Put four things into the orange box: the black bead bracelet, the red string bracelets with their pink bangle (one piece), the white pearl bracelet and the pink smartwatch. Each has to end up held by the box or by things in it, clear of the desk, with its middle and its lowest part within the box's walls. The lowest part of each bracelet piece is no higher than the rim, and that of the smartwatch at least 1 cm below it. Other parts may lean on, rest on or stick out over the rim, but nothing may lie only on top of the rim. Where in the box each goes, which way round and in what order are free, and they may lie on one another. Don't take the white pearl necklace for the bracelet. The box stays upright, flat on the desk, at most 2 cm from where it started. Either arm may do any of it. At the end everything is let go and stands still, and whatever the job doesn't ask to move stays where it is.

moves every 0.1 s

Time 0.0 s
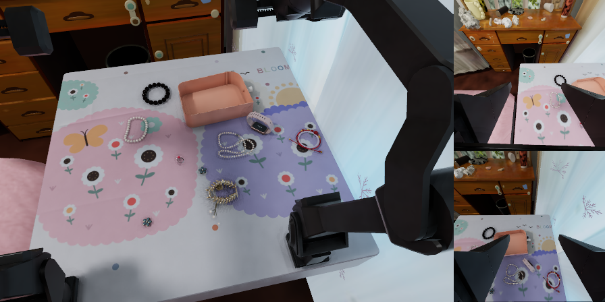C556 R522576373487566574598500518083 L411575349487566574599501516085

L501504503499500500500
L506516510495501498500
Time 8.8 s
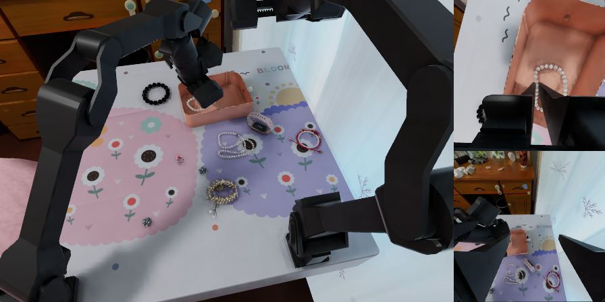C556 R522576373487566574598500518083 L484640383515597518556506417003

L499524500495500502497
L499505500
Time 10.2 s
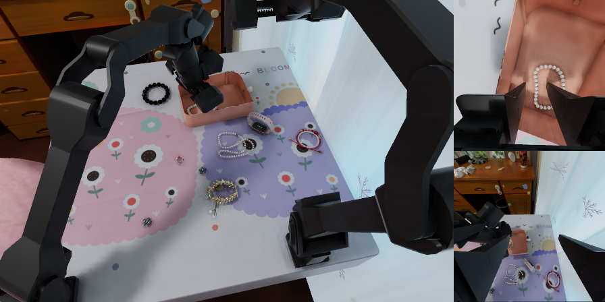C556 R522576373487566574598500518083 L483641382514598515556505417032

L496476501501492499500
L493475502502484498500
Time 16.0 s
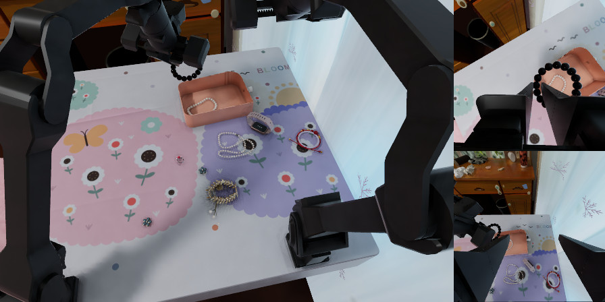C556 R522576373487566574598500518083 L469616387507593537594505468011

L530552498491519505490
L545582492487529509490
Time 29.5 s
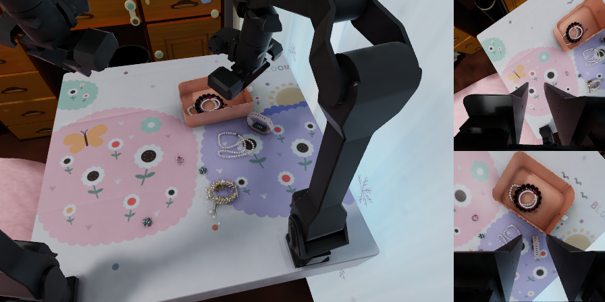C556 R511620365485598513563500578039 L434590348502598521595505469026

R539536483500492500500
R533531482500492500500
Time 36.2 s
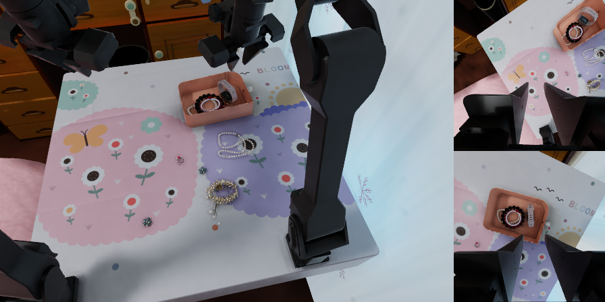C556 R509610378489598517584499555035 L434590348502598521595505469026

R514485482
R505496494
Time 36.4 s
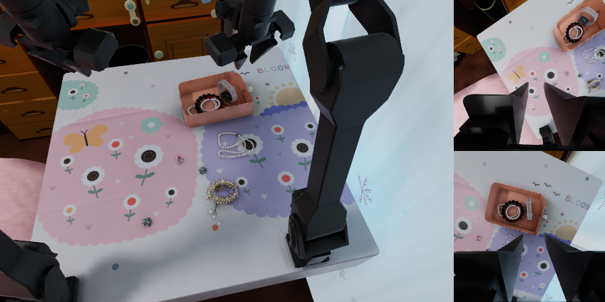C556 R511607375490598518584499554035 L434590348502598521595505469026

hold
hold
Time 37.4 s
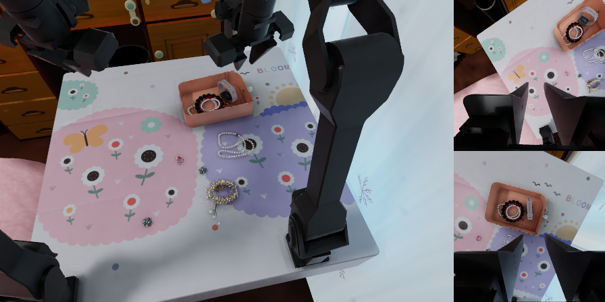C556 R511608375490598518584499554035 L434590348502598521595505469026

hold
hold
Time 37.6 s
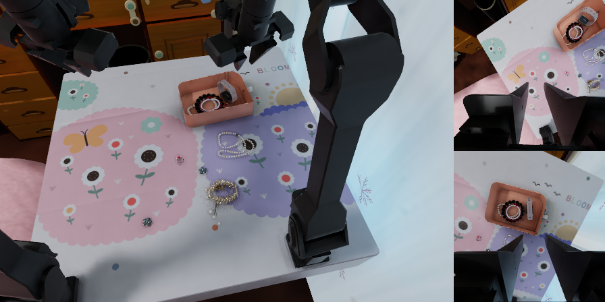C556 R511608375490598518584499554035 L434590348502598521595505469026

done
